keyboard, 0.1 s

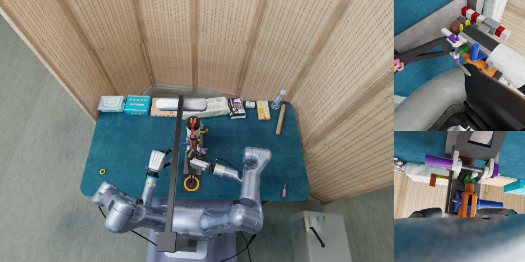R 0 1121 454, -8 43 90, -98 11 -14, 47, tips -11 96 126, -22 131 147, -29 85 92, -45 83 82, -60 78 70. L -131 1105 422, 71 52 47, 6 -72 69, 29, tips -2 93 115, 16 118 144, 19 65 66, 34 65 59, 50 71 53. Camera 1322, 0 89 46, 100 0 0

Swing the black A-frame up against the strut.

R> d4 f3 s2 i2 q2 l1 z16 thumb 0 -1 2 index 0 2 0 L> d1 z6
